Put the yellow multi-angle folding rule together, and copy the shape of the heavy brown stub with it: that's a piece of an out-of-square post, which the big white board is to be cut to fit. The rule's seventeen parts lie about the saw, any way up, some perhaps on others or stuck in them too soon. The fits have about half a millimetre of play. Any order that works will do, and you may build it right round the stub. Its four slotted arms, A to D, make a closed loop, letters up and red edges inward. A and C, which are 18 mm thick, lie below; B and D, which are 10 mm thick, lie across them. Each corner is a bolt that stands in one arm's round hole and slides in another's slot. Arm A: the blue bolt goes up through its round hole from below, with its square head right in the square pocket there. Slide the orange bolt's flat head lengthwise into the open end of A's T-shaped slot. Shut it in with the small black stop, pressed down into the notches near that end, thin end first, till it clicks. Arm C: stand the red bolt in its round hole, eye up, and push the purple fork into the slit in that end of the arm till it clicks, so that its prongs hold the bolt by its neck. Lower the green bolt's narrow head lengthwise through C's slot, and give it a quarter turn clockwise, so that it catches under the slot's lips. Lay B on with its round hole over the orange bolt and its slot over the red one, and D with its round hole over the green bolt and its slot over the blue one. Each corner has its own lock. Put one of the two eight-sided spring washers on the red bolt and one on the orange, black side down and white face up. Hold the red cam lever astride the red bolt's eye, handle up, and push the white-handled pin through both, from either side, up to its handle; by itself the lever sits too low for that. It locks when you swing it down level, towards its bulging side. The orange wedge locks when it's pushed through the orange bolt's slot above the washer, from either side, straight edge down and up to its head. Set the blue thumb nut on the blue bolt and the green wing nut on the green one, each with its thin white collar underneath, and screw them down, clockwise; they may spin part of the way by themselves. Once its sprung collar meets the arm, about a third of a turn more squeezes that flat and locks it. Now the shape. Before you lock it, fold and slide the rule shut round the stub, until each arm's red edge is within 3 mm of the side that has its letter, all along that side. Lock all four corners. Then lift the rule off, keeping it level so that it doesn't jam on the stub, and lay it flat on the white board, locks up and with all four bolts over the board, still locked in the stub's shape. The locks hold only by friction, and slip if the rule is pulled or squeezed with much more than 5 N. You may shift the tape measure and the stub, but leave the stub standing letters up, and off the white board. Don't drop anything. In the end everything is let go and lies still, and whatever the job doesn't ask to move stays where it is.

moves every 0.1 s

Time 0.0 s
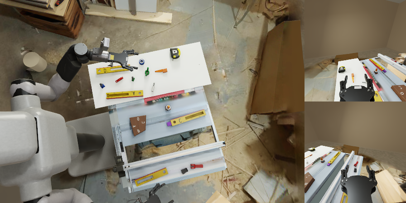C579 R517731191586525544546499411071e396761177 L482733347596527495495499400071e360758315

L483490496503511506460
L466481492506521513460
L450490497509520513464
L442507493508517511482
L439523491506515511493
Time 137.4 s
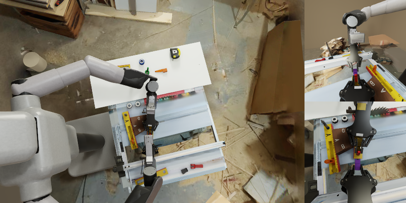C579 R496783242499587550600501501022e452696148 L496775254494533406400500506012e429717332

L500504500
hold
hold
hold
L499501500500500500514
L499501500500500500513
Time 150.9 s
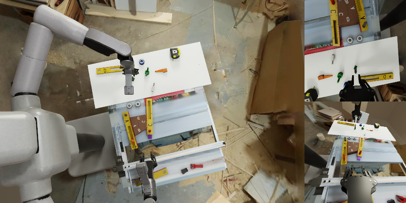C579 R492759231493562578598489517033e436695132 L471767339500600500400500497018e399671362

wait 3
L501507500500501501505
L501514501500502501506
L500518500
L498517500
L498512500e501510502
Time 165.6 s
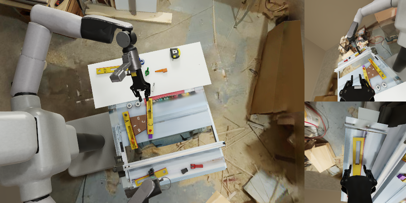C579 R502783199509600504465499594047e447691142 L491711291522557421410544506024e398669363

R502505500
R501503499
hold
hold
hold
hold
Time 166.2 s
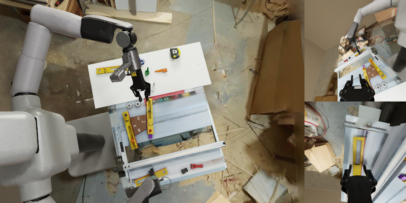C579 R502784199509600504465500594047e447692142 L491711291522557421410544506024e398669363

R500501500500500501460
R500501500500500501460
R499500501500500500466
R499500501500500500465
R499500501500500500465
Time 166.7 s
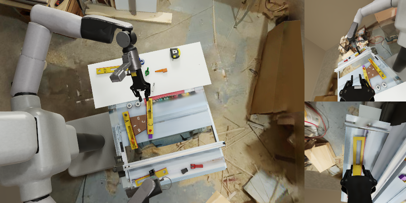C579 R503784199509600503465500594036e448692142 L491711291522557421410544506024e398669363

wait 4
R499496500
R499493500
R501490499
R502489500
R502466503507494493490
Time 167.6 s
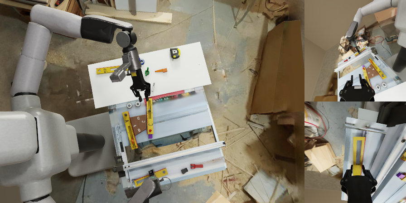C579 R502780200510599505463499593036e445690140 L491711291522557421410544506024e398669363

R502443505515488485490
R502432509519488481490
R499433513519488482490
R498435518518487482490
R498435521518487481490
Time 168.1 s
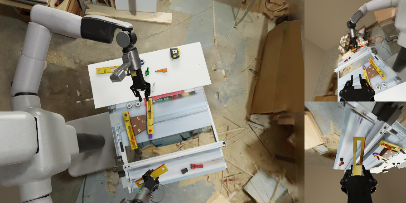C579 R502748208533585541439486578036e425689126 L491711291522557421410544506024e398669363

R496438527519487480490
R495440530520487480490 Le501494498
R493445534520486481490 Le501494498
R493447537520485480490
R492454539520485480490
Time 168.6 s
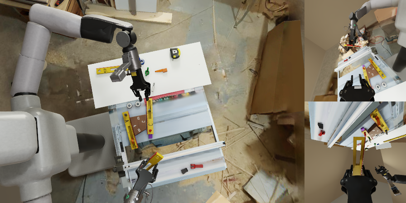C579 R499719227542548577416488553036e414690122 L491711291523557421410543506024e397667362

R491461540520486481490
R490471541519486481490
R489477542519485481490
R489488542519484482490
R491495540519485482490
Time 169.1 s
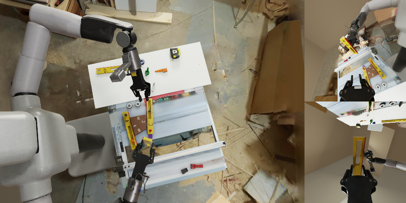C579 R495703246530505595405506530036e421690124 L491711291522557421410544506024e398667362

R491506538519485483490
R491513537519484482490e550530533
R493523531517485484490e546538539
R496527526517487486490
R497535521516488486490 Le501494498
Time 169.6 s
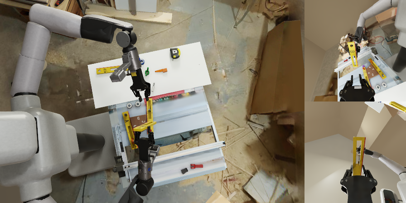C579 R490709263496464593407535509036e445705142 L491711291522556421410544506024e398667362

R497539519516488485490 Le501494497
R500526514509494492490
R502509511e499523513
R501498503e494514500
R502499500
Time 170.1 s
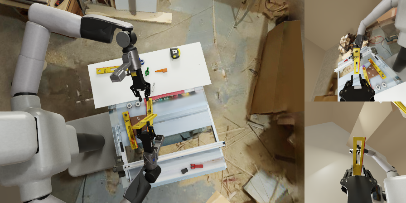C579 R490717268485455588410543507036e451717154 L491711291522557421410544506024e398666362

hold
hold
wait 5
L502502488500500501493
L504503475501501501493
L503512468501501501495
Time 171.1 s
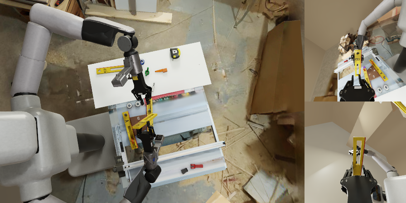C579 R490717268485455588410543507036e450718155 L493711285523557421410543506019e400665360

L504517468501501500500
L502518475
L502515481
L501509491e506507500
L499504496e502506502
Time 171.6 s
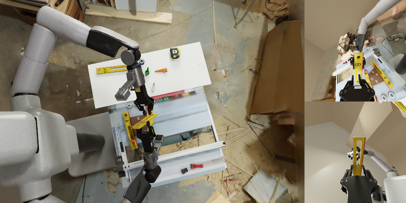C579 R490717268485455588410543507036e450718155 L495717276522558421410543507018e406665358

hold
hold
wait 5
L501503498
L501505495
L502506492
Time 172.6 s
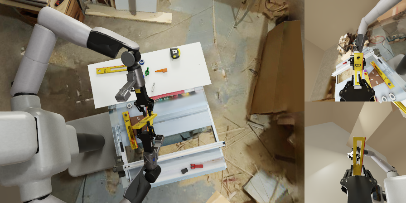C579 R490717268485455588410543507036e450718155 L495719274522558421410543507018e406666358

L502506491
L502506492
L502505493
L501503496
L501503496
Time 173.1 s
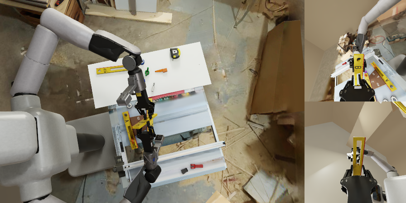C579 R490717268485455588410543507036e450718155 L495721271522558421410543507018e408667356

L502504495
L502504494
L501502496
hold
hold
hold
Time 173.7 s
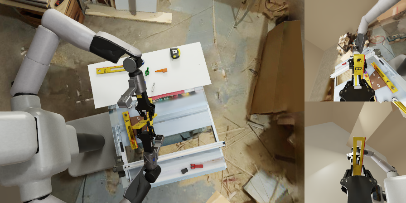C579 R490717268485455588410543507036e450718155 L496722270522558421410543507018e409667356

L501500500500500500482
L501500500500500500482
L500500500500500500490
L500500500500500500490
L500500500500500500490
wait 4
R500499500500500500514
R500500500500500500511
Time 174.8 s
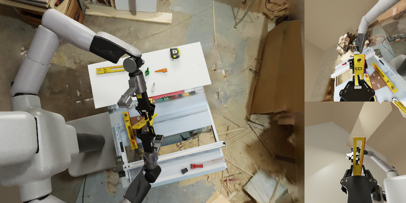C579 R490717268485455588410543506041e450717155 L496722270522558421410543507011e409667356

R500500500500500500509
hold
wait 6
R501498496
R501496493
R504491486
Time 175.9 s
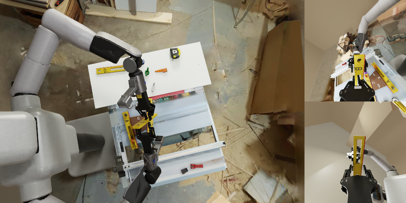C579 R490716266484455588410543506045e450717153 L496722270522558421410543507011e409667356

R505486481e490502486
R506485478e487503485
R506487477
R505488478
R505487478
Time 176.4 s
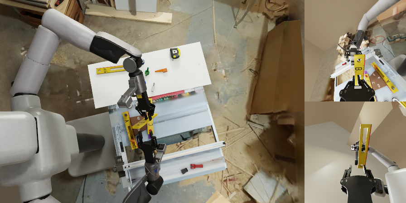C579 R492709256484455588410543506045e445716147 L496722270522558421410543507011e409667356

R503490485496497506500
R502493492492494512500e493495489
R500494495490493516500e493494490
R501495493490493518500
R500498492488492520500
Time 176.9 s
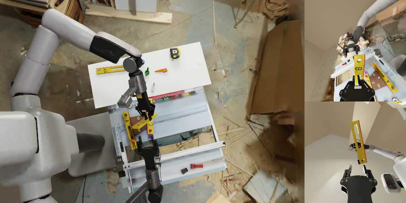C579 R492707252485465592402516490045e442711141 L496722270522558421410543507011e409667356

R501498491487492522500
R501500490485492525500
R501501489484492526500
R501503488485494526500
R501505488485496527500
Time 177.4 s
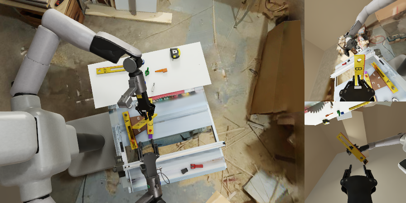C579 R493709247485483597409463479045e439704136 L496722270522558421410543507011e409667356

R501508488485497527500
R501508488485497527500
R501511487485499527500 L499496505
R502512486485500527500 L498493509
R501514486484501528500 L497490510511506498490
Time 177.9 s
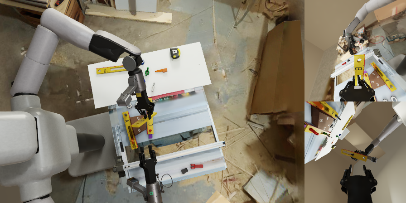C579 R492716241485502599442419493045e437700133 L495721272520561423410542510011e409666355

R502514486484502527500 L495490509523512495490
R501516485485504527500e495498496 L497499497527514492490
R502517486485505527500e495498496 L498512489526514493490e518481476
R500520486485506528500 L495530480527514495490e525487471
R500520485485507527500 L496537473526514494490
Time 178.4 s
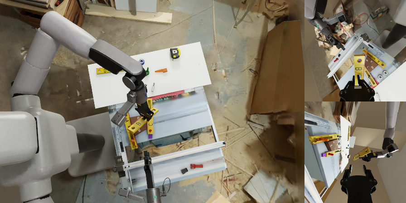C579 R492725234487521597492402520045e435697132 L493728269514588455422538550011e417656343

R500521484485508526500 L494547469526516494490
R501521485485509527500 L494553470527515495490
R500521485484510528500 L494556472527515495490
R500522484483511528500 L495558474527515495490e534514445
R499522484483513528500 L496554482526514495490e530521448
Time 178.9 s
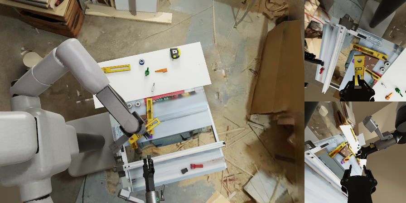C579 R493736227489540591544420540045e434689131 L492755257519598498443513581011e432655318

R499521486484513526500 L495549484524514496490
R499519488486514525500 L497534492515508498490
R499519488486516524500 L498522497505502500490e509519494
R499519488487517523500 L502509502e505516509
R499517490487517523500 L499504499
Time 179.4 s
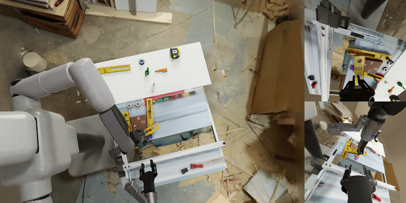C579 R492747220491558581585462536045e432687129 L491767254523597513452499588011e439663307

R499517491487518522500
R499516492487519521500
R498516492487520521500
R498514493488521520500 Le501506506
R499513494488522519500e499503499 Le501506506
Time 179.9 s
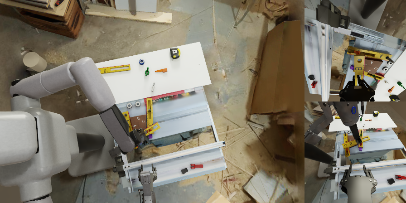C579 R492756216494573568600505504045e431686129 L491767254523596513452499588011e439665308

R499512494488522519500
R498511496489523518500
R498511497488524517500
R498508499488524515500
R499506500488525514500
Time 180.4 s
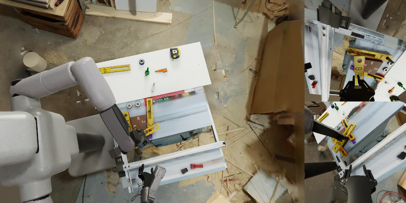C579 R492762213497584553584531455045e433686130 L491767254522597513452500587011e439665308

R499502501493514508500
R498501501498502502500
hold
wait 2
L500504500499500500490
L500508499
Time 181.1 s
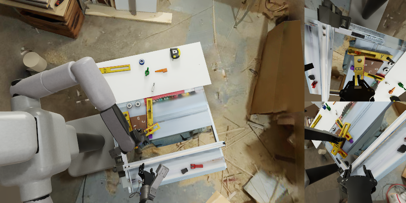C579 R492762214497586550579533448045e434686131 L491768254523597512451501587011e439666309

L500511500
L500512501
L500511500e503512504
L499509500e503512505
L498508499
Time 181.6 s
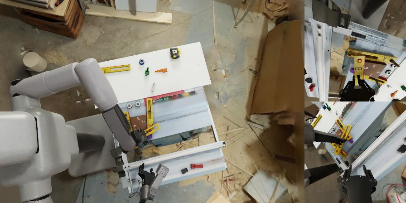C579 R492762214497586550579533448045e434686131 L491773254523597512452500587011e440670309

L499507499
L500508499
L499508500
L499505500
L499502500
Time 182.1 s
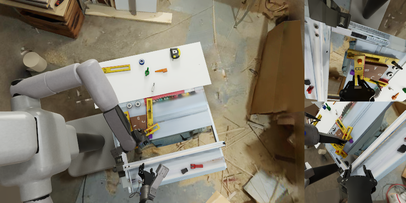C579 R492762214497586550579533448045e434686131 L491775254522597512451501587011e441672309

hold
hold
L500503500499499500490
L500504499499497500490
L500507500
L500508500
